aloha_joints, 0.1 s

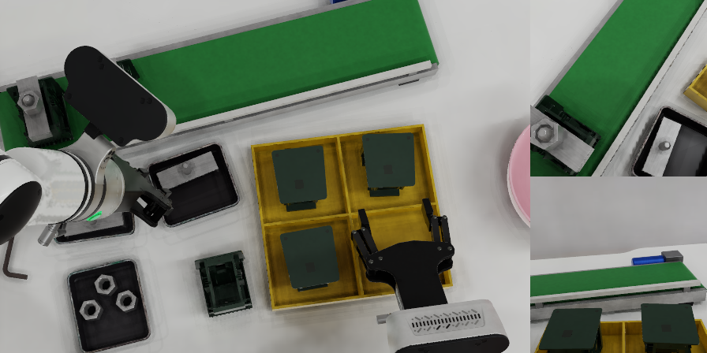R joints -4 120 -172 -70 -72 69 121, 306 -139 55, 89 -6 -46, -6 -100 1, 61. L joints -53 -90 139 72 -71 -55 6, 390 105 90, 17 -25 -95, -82 -58 0, 24. Camera 166 35 950, 23 -5 -97, -22 -97 0
[-0.922, -1.564, 2.434, 1.253, -1.246, -0.955, 0.098, 0.39, -0.065, 2.101, -2.999, -1.226, -1.259, 1.212, 2.108, 0.99]

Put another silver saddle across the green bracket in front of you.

[-0.931, -1.581, 2.435, 1.227, -1.247, -0.951, 0.104, 0.39, -0.066, 2.102, -2.995, -1.226, -1.261, 1.209, 2.106, 1.00]
